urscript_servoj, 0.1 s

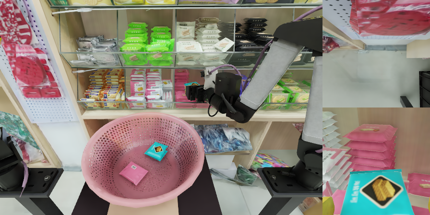R joints 44 106 28 73 27 3, 354 -161 117, 95 29 -9, 29 -96 -1, 76. L joints 41 90 110 -88 17 37, 271 571 307, 47 1 -88, 1 -100 -1, 94. Camera -246 -7 415, 83 0 -56, 0 -100 -1
servoj([0.7707, 1.8514, 0.4802, 1.2668, 0.4686, 0.0549]) # right
rq_move(50) # right
servoj([0.7136, 1.5693, 1.9238, -1.5315, 0.3032, 0.6451]) # left
rq_move(0) # left

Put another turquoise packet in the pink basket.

servoj([0.7665, 1.8631, 0.4859, 1.2430, 0.4392, 0.0562]) # right
rq_move(52) # right
